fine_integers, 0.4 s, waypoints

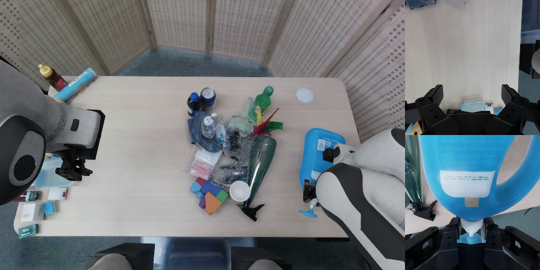R 256 -364 159, -23 9 -97, -25 -97 -3, 29. L 332 243 308, 0 -1 -100, -100 2 0, 85. Camera 194 -30 839, 35 1 -94, 4 -100 1
25588,-36355,15906,-30323,3779,3785,2943,33211,24254,30787,21952,-22382,36,8493

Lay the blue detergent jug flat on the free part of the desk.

26241,-38736,9803,-30460,3556,4043,40,33209,24255,30784,21951,-22382,35,8492
